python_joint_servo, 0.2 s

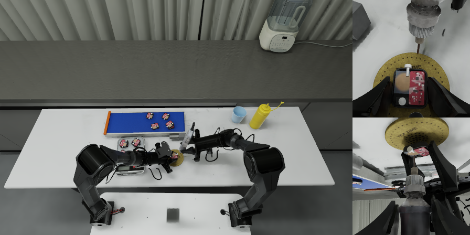R joints 12 99 -44 79 57 50, 263 -52 110, 3 85 -52, -100 6 4, 33. L joints -44 103 -35 36 -23 -17, 251 0 29, 35 -63 -70, -90 -44 -6, 36. Camera -133 -25 933, 57 1 -82, 1 -100 0
right.servo_j([0.211, 1.719, -0.771, 1.373, 0.998, 0.865])
right.gripper.move(0.033)
left.servo_j([-0.769, 1.791, -0.616, 0.636, -0.408, -0.294])
left.gripper.move(0.036)

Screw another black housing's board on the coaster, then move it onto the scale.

right.servo_j([0.211, 1.721, -0.773, 1.365, 1.004, 0.865])
right.gripper.move(0.008)
left.servo_j([-0.777, 1.808, -0.624, 0.606, -0.426, -0.301])
left.gripper.move(0.025)
